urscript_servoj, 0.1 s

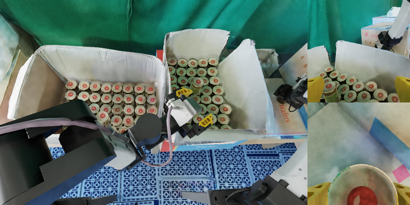R joints -44 155 96 5 0 0, 419 -681 196, 43 -42 -80, -70 -72 0, 59. L joints -58 120 40 82 0 3, 260 -146 461, 52 -85 4, -85 -52 -6, 80. Camera 53 5 888, 46 -5 -89, -5 -100 3
servoj([-0.7720, 2.6971, 1.6813, 0.0932, 0.0047, -0.0042]) # right
rq_move(94) # right
servoj([-1.0155, 2.0918, 0.7030, 1.4265, 0.0065, 0.0564]) # left
rq_move(37) # left

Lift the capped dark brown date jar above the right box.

servoj([-0.7673, 2.7107, 1.6972, 0.1131, 0.0119, -0.0007]) # right
rq_move(92) # right
rq_move(38) # left
